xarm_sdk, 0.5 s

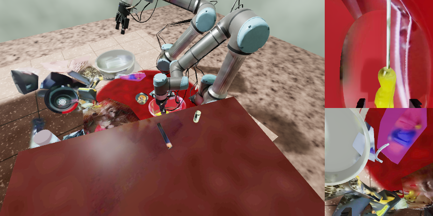R 374 -304 419, 46 2 -89, 0 100 2, 88. L 351 193 42, -3 1 -100, 33 94 0, 56. Camera 693 720 874, -34 -53 -78, -84 55 0
right.set_servo_cartesian([373.5, -304.1, 418.8, 178.7, 27.4, 179.6])
right.set_gripper_position(850)
left.set_servo_cartesian([350.9, 192.8, 42.3, 179.9, -1.9, 160.7])
left.set_gripper_position(540)

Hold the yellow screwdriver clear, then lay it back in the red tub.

left.set_servo_cartesian([350.0, 193.3, 31.9, 179.9, -2.0, 160.7])
left.set_gripper_position(0)
